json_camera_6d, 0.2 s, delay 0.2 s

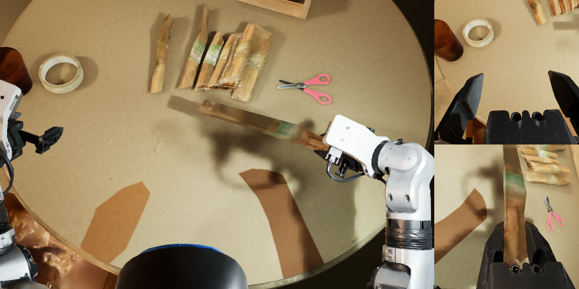R 190 0 777, -58 -17 79, 41 -91 10, 25. L -322 -38 771, 26 -38 89, 94 31 -14, 84. Camera 851, 5 -43 -90
{"right": {"position": [0.190, 0.000, 0.777], "rotation": [-0.699, -0.388, -0.600, 0.412, -0.905, 0.104], "gripper": 0.025}, "left": {"position": [-0.322, -0.038, 0.771], "rotation": [0.217, -0.873, -0.437, 0.941, 0.307, -0.145], "gripper": 0.084}}

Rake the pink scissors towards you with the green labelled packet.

{"right": {"position": [0.261, -0.044, 0.749], "rotation": [-0.859, -0.348, -0.376, 0.414, -0.904, -0.110], "gripper": 0.000}, "left": {"position": [-0.322, -0.038, 0.771], "rotation": [0.218, -0.873, -0.437, 0.941, 0.307, -0.145], "gripper": 0.084}}
